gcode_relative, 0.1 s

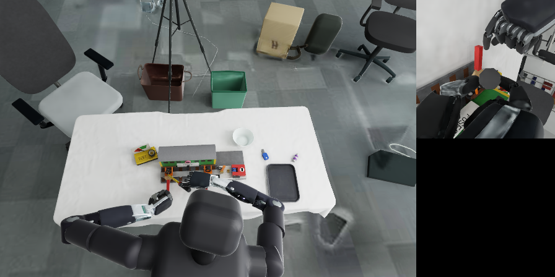R 292 111 118, 7 81 -58, -13 58 80, 19, tips 17 20 127, 21 70 146, 6 39 86, -11 34 83, -29 33 81. L 268 203 64, 85 6 -53, 7 -100 0, 26, tips -35 10 128, -33 68 144, -11 34 85, 6 36 82, 22 39 80. Camera -10 -12 1197, 46 2 -89, 7 -100 2

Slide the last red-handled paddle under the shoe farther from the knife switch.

T1 G91 G1 X0.0 Y0.0 Z0.0 A0.0 B0.0 C0.0 S0.0
T2 G91 G1 X-4.5 Y9.1 Z6.8 A-0.2 B0.0 C1.0 S34.2
